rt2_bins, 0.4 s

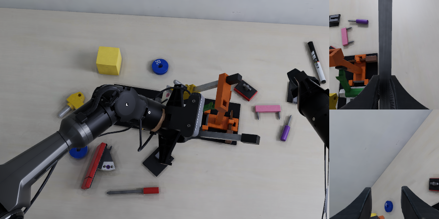R 396 -259 271, 87 28 -40, -20 -54 -82, 32. L 273 -49 225, 9 -67 -74, -97 10 -21, 12. Camera -1 -14 951, 40 4 -91, 10 -99 0

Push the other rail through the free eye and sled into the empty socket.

0 104 132 166 120 102 146 171 139 124 135 123 129 133 255
